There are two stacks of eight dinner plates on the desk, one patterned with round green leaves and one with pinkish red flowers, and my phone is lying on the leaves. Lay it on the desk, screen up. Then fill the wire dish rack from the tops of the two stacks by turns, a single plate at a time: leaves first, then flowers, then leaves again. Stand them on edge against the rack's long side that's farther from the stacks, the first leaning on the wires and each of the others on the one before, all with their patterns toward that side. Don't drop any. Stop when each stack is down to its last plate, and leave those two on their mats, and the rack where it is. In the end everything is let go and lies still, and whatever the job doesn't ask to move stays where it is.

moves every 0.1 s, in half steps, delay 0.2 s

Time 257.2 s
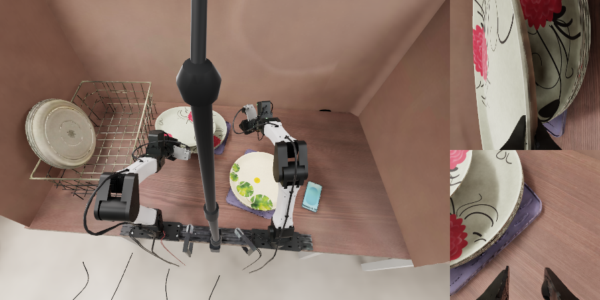C557 R530707427454570555584515551021 L454707400531558575483581444004

L500494504
hold
hold
hold
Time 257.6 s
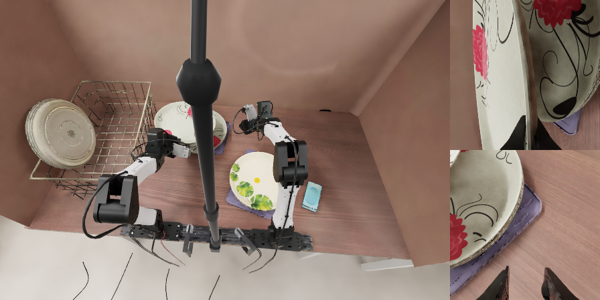C557 R530707427454570555584515551021 L454703401531555578483583448004

R519502484500502496500 L506480497500496500497
R535502469499504492500 L512458495500492500497
R567498440499506484500 L518414494502486498497
R596476425504508478500 L520378498506478495497
R613462418507508471500 L520356500508472495497
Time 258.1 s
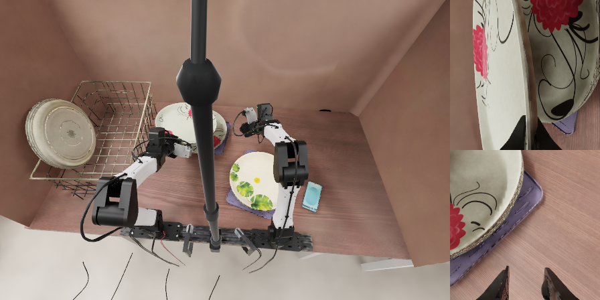C557 R532711423456573552585516550021 L456701399530557576484582445004

R617464413509506467500 L516350501505466493497
R616476407505506465500 L500360498503456494497
R618486405503504464500 L486368497503446492497
R618488405503504464500 L462392497503438492497
